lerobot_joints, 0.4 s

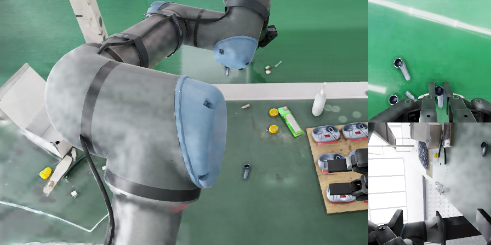R joints -89 -113 -146 0 168 11, 347 -169 151, 2 98 -20, -1 -20 -98, 87. L joints -107 -141 -69 -44 95 -32, 764 -50 13, 27 0 -96, 25 -97 7, 13. Camera -1 2 879, 54 10 -84, 5 -100 -9
{"right_j1.pos": -88.8, "right_j2.pos": -112.7, "right_j3.pos": -145.7, "right_j4.pos": 0.2, "right_j5.pos": 167.9, "right_j6.pos": 11.1, "right_grip.pos": 100, "left_j1.pos": -107.1, "left_j2.pos": -141.3, "left_j3.pos": -69.2, "left_j4.pos": -44.1, "left_j5.pos": 94.9, "left_j6.pos": -32.4, "left_grip.pos": 14}

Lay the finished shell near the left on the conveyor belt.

{"right_j1.pos": -88.8, "right_j2.pos": -112.7, "right_j3.pos": -145.7, "right_j4.pos": 0.2, "right_j5.pos": 167.9, "right_j6.pos": 11.1, "right_grip.pos": 100, "left_j1.pos": -107.1, "left_j2.pos": -141.9, "left_j3.pos": -69.5, "left_j4.pos": -43.3, "left_j5.pos": 94.8, "left_j6.pos": -32.4, "left_grip.pos": 30}
